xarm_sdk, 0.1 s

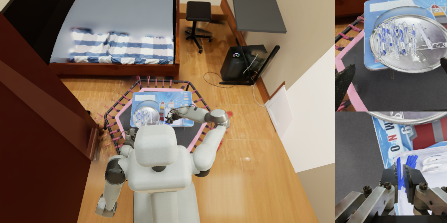R 511 -62 53, 13 44 -89, 95 -30 -1, 12. L 424 211 143, 81 -10 -57, -13 -99 -1, 100. Camera -175 -33 1535, 47 -3 -88, -6 -100 0
right.set_servo_cartesian([511.4, -61.7, 53.1, -179.6, -27.3, 72.4])
right.set_gripper_position(103)
left.set_servo_cartesian([424.5, 210.7, 143.4, -178.9, -55.0, -8.6])
left.set_gripper_position(850)

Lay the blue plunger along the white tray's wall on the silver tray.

right.set_servo_cartesian([512.9, -66.1, 46.0, -179.7, -26.9, 75.9])
right.set_gripper_position(98)
